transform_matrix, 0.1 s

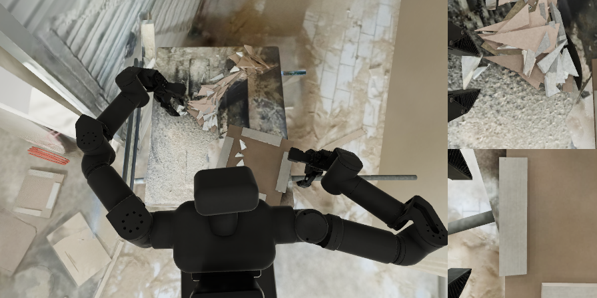R 237 -331 37, 5 16 -98, 95 -30 0, 108. L 529 198 53, -13 -32 -94, -94 35 1, 46. Camera -17 -7 1164, 30 0 -95, -2 -100 -1
right matrix: 0.297 0.953 0.055 0.237 0.939 -0.302 0.165 -0.331 0.173 0.003 -0.985 0.037; gripper: 0.108
left matrix: -0.329 -0.935 -0.132 0.529 -0.879 0.354 -0.318 0.198 0.344 0.011 -0.939 0.053; gripper: 0.046

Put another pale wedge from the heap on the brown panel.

right matrix: 0.298 0.953 0.056 0.238 0.939 -0.303 0.164 -0.331 0.173 0.003 -0.985 0.038
left matrix: -0.338 -0.932 -0.132 0.500 -0.876 0.362 -0.319 0.175 0.345 0.008 -0.939 0.056; gripper: 0.000
